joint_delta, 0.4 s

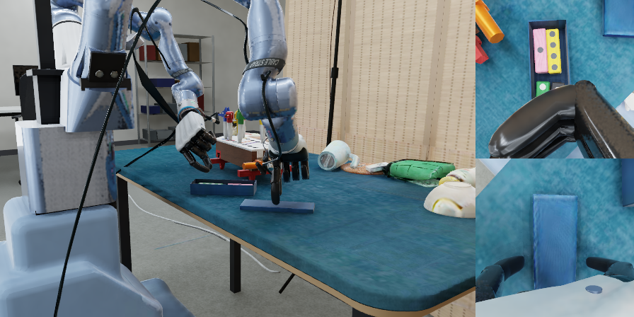R joints 47 -79 -40 -72 -85 79 3, 304 -297 29, -19 17 -97, 69 73 -1, 69, tips -10 82 130, -22 138 146, -25 79 89, -39 79 74, -58 82 68. L joints -89 -102 12 -63 125 58 26, 242 -105 62, 28 -23 -93, -67 -74 -2, 24, tips 3 96 120, 24 116 143, 24 77 86, 39 75 74, 56 75 66. Camera -234 -966 266, 54 82 -18, 84 -55 0

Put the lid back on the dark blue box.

R481466505549505495512502t500500500i500499500 L671606479309400482585507t500500499i500499500m500500500
